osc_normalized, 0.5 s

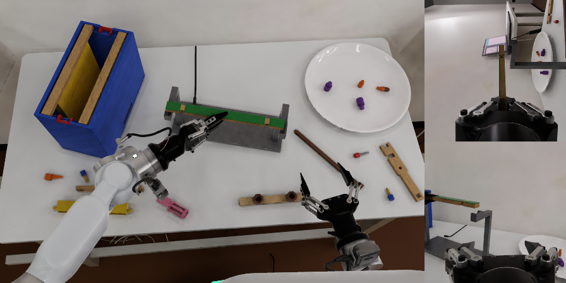R 426 -230 193, 96 21 -19, 23 -97 9, 90. L 549 -11 231, 55 -83 1, 0 -1 -100, 12. Camera 108 26 1081, 40 -1 -91, -2 -100 0

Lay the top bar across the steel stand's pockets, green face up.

[0.000, 0.000, 0.000, 0.000, 0.000, 0.000, -1.00, 0.001, -0.002, -0.071, 0.016, 0.000, 0.017, 1.00]
